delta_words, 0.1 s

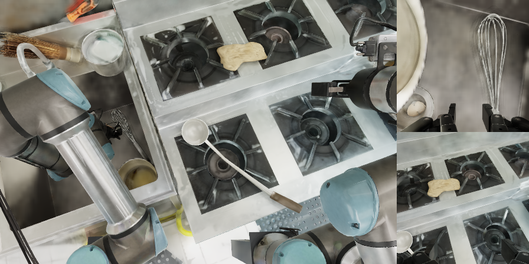R 312 546 309, -2 86 50, 100 0 4, 88. L -373 1221 414, 8 99 12, 86 -13 50, 40. Camera 1318, 1 94 35, 100 -1 0

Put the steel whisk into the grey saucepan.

L right 80 down 37 near 7 tipnear 1 ccw 3 tipright 4 close 1
